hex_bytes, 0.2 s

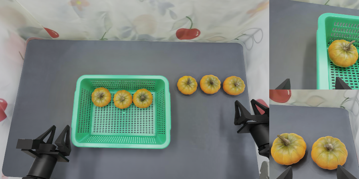R 356 540 72, -5 45 89, 100 1 5, 50. L -257 520 -11, 9 48 88, 99 -13 -2, 49. Camera 672, -3 97 22, 100 3 0

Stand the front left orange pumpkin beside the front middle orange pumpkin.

8027FA80280080080072081680380480080080071F
